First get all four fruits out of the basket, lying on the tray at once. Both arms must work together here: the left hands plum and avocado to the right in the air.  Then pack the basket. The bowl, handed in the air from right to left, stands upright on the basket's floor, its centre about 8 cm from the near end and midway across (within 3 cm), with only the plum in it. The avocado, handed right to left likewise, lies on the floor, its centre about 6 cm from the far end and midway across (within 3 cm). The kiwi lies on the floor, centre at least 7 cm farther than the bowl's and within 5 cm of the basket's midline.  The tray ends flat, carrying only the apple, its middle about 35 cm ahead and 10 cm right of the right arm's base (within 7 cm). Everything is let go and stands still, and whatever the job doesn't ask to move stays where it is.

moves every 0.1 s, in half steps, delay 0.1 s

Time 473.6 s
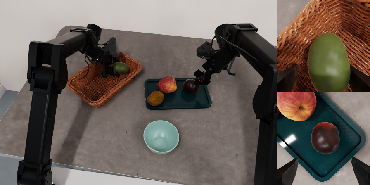C551 R566655395472595516569508572077 L481671428554581520504521402067

L497506496
L498504498
hold
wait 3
R497506505 L498490498
R493512507 L498480498
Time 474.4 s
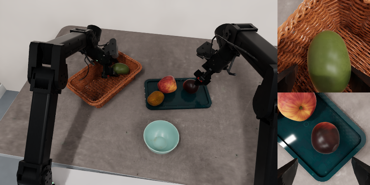C551 R566655395472595516569508572077 L481672428554582519504520402067

R488524512502498502500 L493452495
R480530515502496502500 L491424495
R481526511 L493432495
R481532509498496502500 L498434488500498498510
R481538511 L501434478496496499510
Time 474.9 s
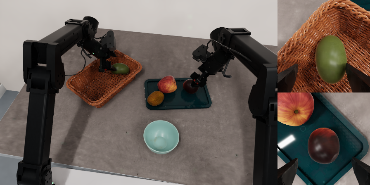C551 R564661398472594517567507573077 L479661427554582519504520402069

R483532508 L501442482498496498506
R481532507 L518460473498488498500
R481536507 L532482457492482501500
R482540504 L549490449490476499500
R484534502 L554492450490472499500
